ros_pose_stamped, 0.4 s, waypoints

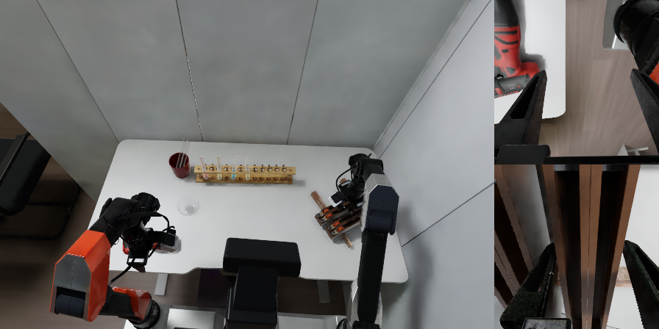R 424 -350 57, -1 1 -100, 85 53 0, 50. L 124 313 183, -15 2 -99, -98 -12 15, 70. Camera -92 4 1042, 56 3 -83, 8 -100 1
right_pose: {position: {x: 0.4238, y: -0.3505, z: 0.0568}, orientation: {x: -0.487, y: -0.873, z: -0.003, w: 0.006}}
right_gripper: {position: 0.0500}
left_pose: {position: {x: 0.1239, y: 0.3127, z: 0.1831}, orientation: {x: 0.744, y: -0.664, z: -0.063, w: 0.044}}
left_gripper: {position: 0.0696}

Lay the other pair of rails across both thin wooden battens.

right_pose: {position: {x: 0.4042, y: -0.3526, z: 0.1293}, orientation: {x: -0.488, y: -0.873, z: 0.000, w: 0.004}}
right_gripper: {position: 0.0491}
left_pose: {position: {x: 0.1239, y: 0.3127, z: 0.1831}, orientation: {x: 0.744, y: -0.664, z: -0.064, w: 0.044}}
left_gripper: {position: 0.0699}
